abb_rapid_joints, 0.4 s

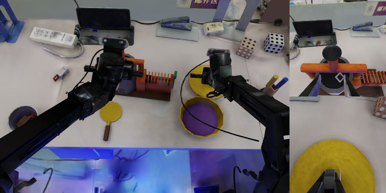R joints 11 111 72 -9 13 12, 498 -259 62, 66 -11 -74, -14 -99 3, 12. L joints -35 97 76 -8 -24 -12, 453 73 213, 87 -12 -48, -14 -99 -1, 38. Camera -11 8 840, 47 -2 -88, -2 -100 1
T_ROB_R: MoveAbsJ [10.9,111.1,71.9,-9.4,13.1,11.6], vmax, fine, tool0;
T_ROB_R: g_MoveTo 12.0;
T_ROB_L: MoveAbsJ [-35.2,97.4,75.8,-7.8,-24.3,-11.7], vmax, fine, tool0;
T_ROB_L: g_MoveTo 38.1;

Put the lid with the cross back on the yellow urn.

T_ROB_R: MoveAbsJ [7.5,99.8,72.8,-18.7,13.3,12.2], vmax, fine, tool0;
T_ROB_R: g_MoveTo 0.0;
T_ROB_L: g_MoveTo 39.2;
